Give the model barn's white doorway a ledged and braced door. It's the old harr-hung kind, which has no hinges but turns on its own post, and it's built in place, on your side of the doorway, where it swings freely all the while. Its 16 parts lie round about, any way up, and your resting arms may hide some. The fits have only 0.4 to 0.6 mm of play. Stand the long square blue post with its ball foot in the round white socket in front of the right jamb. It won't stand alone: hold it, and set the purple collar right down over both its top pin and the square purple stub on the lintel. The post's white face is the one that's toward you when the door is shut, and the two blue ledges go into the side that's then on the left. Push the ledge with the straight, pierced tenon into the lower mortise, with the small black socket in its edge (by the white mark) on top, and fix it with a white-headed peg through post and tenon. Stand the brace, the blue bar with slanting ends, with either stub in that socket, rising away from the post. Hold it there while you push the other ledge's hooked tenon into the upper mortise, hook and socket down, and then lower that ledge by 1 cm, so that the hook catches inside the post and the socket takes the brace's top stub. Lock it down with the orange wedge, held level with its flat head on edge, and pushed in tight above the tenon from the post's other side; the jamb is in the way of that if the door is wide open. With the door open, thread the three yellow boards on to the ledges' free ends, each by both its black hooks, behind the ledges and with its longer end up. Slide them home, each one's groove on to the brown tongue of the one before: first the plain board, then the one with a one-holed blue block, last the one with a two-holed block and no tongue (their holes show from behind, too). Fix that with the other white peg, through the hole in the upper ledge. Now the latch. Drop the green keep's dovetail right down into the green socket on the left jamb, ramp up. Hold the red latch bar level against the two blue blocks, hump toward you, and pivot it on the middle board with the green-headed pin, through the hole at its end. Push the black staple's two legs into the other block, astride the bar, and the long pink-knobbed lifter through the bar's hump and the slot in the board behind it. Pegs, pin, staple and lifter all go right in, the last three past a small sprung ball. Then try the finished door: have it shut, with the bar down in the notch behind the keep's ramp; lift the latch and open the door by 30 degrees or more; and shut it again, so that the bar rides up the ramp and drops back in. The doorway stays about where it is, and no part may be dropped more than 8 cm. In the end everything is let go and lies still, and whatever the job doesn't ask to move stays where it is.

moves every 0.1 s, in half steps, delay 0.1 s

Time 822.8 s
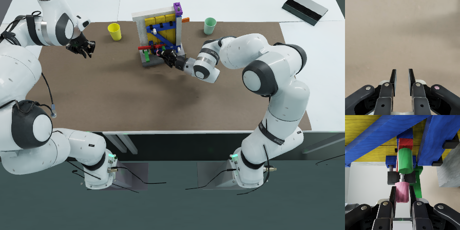C567 R475723443412500547500600500020e577633348 L390702419499600510600500508022e388620293

R494502526
R495502522
R496502520
R496500520
R496500520
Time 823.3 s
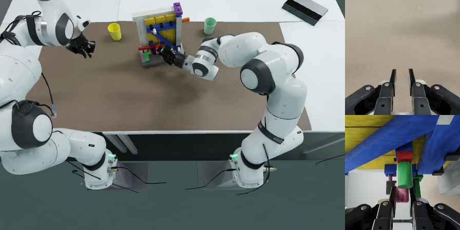C567 R474723447412500547500600500020e577635350 L390702419499600510600500508022e388620293

R496500514
R497500512
R497500512
R497500512
R497500512
R497500512
R497500512
R497500512
R497500512
R497500512
R497500512
R497500512
R497500512
R500500506
R499498502502500501490
R499498502502500501514
R499498502502500501512
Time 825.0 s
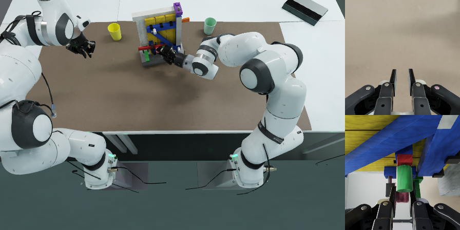C567 R474723447412501547501600500020e577635351 L390702419499600510600500508022e388620293

R501498503502500501512
R500500500500500500505
R496502494
R496502490
R496500490
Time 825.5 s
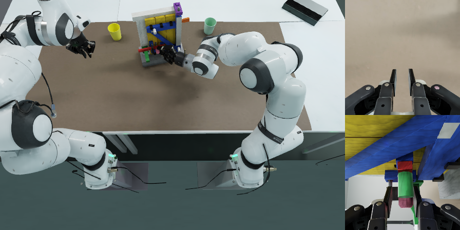C567 R475723448412500547501600500032e577636351 L390702419499600510600500508022e388620293

R496500490
R495500491
R499500493
R500500494
R502500496
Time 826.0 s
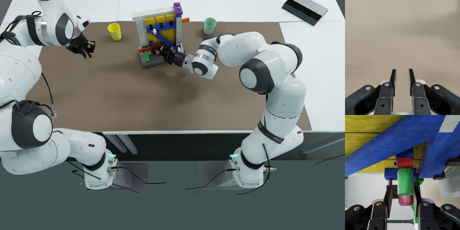C567 R474724447412500547500600500032e577636351 L390702419499600510600500508022e388620293

R502500496
R502500496
R502500496
R502500496
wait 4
R503496499
R503496499
hold
hold
R503496499500500500468
R503496499500500500468
R503498499500500500470
R503498499500500500479
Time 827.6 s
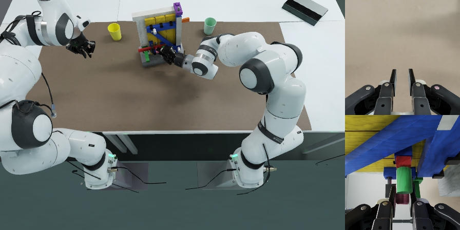C567 R474724447412500547500600500020e577636351 L390702419499600510600500508022e388620293

R502498501500500500479
R502498501500500500479
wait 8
R500496500
R500492500
R500488500
R500484500
R500488500
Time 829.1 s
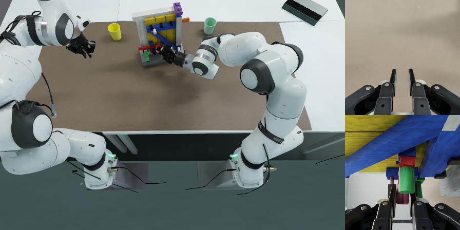C567 R474722447412500547500600500020e577635351 L390702419499600510600500508022e388620293

R500492500
hold
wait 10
R502496496502498501490
R502498494502496501490
R505498493502492501490
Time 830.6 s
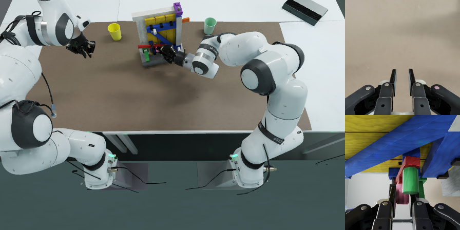C567 R474721447411501546501600500020e577635350 L390702419499600510600500508022e388620293

R508498492501492503490
R510498491501492503490
R510498491501492503490
R508498490500490504490
R511498489500490504490
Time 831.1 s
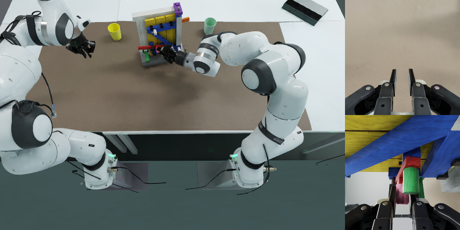C567 R475721446409502542502600500020e578634350 L390702419499600510600500508022e388620293

R508498492500492504490
R507498494502496505490
R506498496
R503498497
R503498497
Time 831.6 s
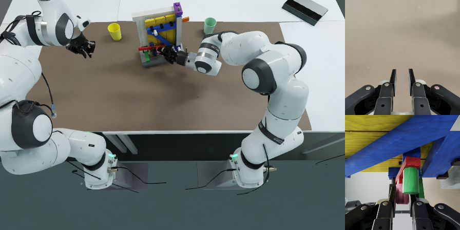C567 R475721445408502540502600500020e578634350 L390702419499600510600500508022e388620293

R503498497
R503498499
hold
hold
hold
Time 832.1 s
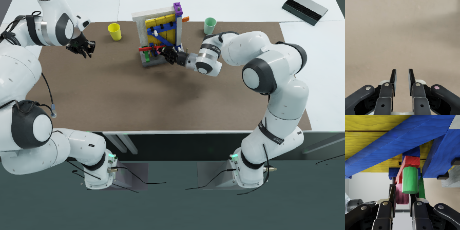C567 R476721444408500539500600500020e578634350 L390702419499600510600500508022e388620293

R500500504
hold
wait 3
R508500490500488500490
R517500479500474500490
R527500472497466501490
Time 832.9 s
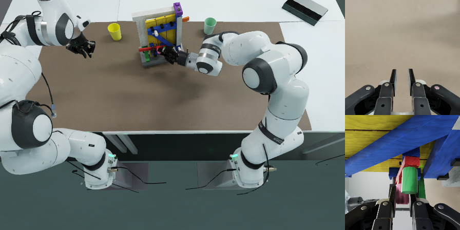C567 R477721443406500534501600503020e580634350 L390702419499600510600500508022e388620293

R534502471495462502490
R534502471493462501490
R533504473493462501490
R530502480493464501490
R526502489493466501490
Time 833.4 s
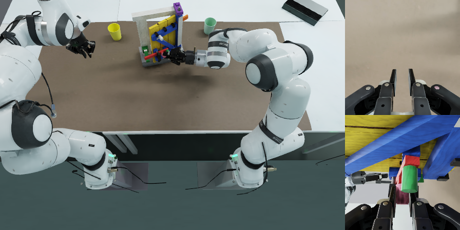C567 R485721435400500508501600504020e583635353 L390702419499600510600500508022e388620293

R517502496493472501490
R513504501493478501490
R507506503493482501490
R507506505492482499490
R501506507492486499490
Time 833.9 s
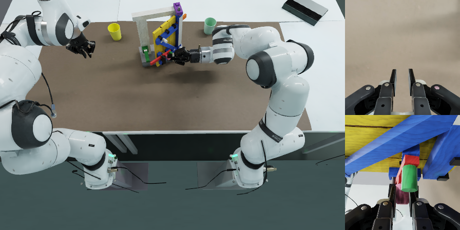C567 R489721432400500492500600504020e585637356 L390702419499600510600500508022e388620293

R501508509494488500490
R501512507494488500490
R501514509494490500490
R498514510492492499490
R493512512492496499490
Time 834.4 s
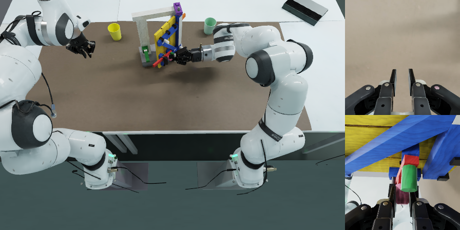C567 R491721431401500486500600504020e586639358 L390702419499600510600500508022e388620293

R490512513492498499490
R490510513494498500490
R491510511494498498490
R491510511
R492510508
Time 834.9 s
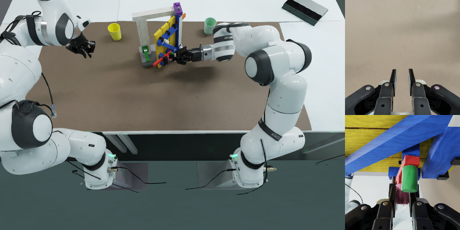C567 R491722432401500484499600501020e586640360 L390702419499600510600500508022e388620293

R494508504
R497508503
R497506501
R500504500
hold
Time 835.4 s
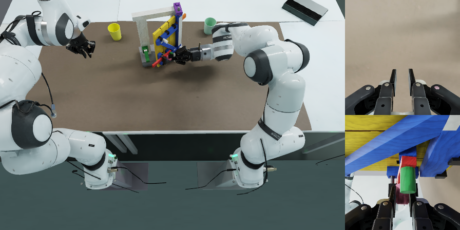C567 R490722432401499484499600500020e585641361 L390702419499600510600500508022e388620293

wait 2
R500500500
R502498501500500500490
R502498501500500500514
R502498501500500500514
R502498501500500500514
R502498501500500500507
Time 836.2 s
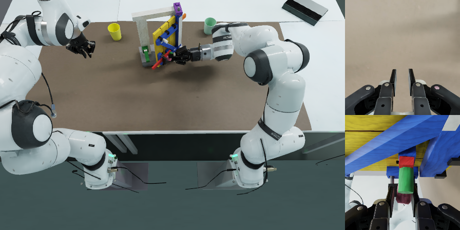C567 R490722432401499484499600501034e585641361 L390702419499600510600500508022e388620293

hold
hold
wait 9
R528500496
R554500494
R580498494
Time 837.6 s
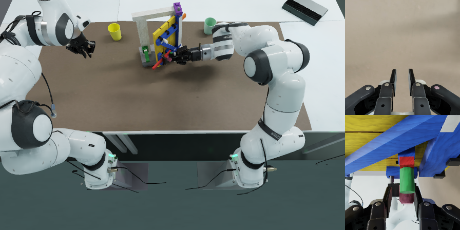C567 R492723433401501483500600501033e586641361 L390702419499600510600500508022e388620293

R594492492
R572490489
R544488483
R512490477514500493500
R493492469527500481500
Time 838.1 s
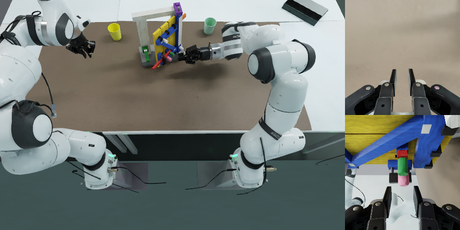C567 R504724434401501483501600500033e589640360 L390702419499600510600500508022e388620293

R487492469538500472500
R484492465544502466500
R485492463548502463490
R489496463549502464490
R494498463549502464485
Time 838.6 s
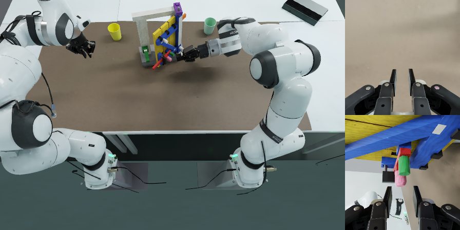C567 R501723432404524486521595523023e587633351 L390702419499600510600500508022e388620293

R496502462547500465494
R496506462547500465488
R496508462547500465493
R496508464547498465488
R496508462546498463494
